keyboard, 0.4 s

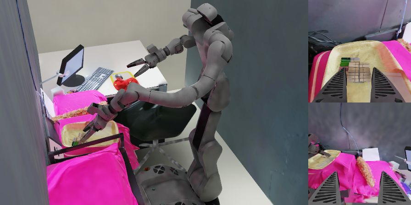R -142 1070 1919, -86 36 -36, -39 -1 92, 119. L -382 1211 1455, -69 73 0, -1 -1 100, 76. Base. Camera 1276, 0 56 83, 100 0 0

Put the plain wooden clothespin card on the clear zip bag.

R> x1 L> a2 f4 s1 x5
